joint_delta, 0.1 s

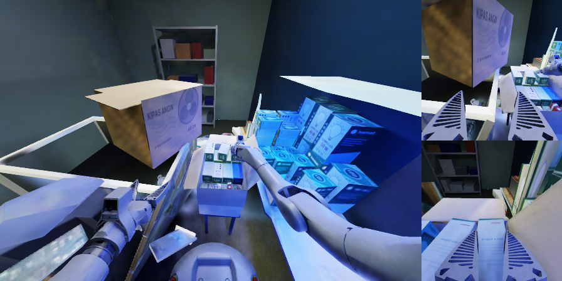R joints -20 -6 -21 -64 30 -33 -27, 806 -176 104, 82 -9 -57, -11 -99 0, 64. L joints 128 -3 -8 -164 -4 16 -6, 350 259 286, 94 0 -35, -1 -100 -2, 119. Base. Camera 51 25 716, 81 0 -58, 0 -100 0

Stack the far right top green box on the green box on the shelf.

R500500501497501498499497 B500500500
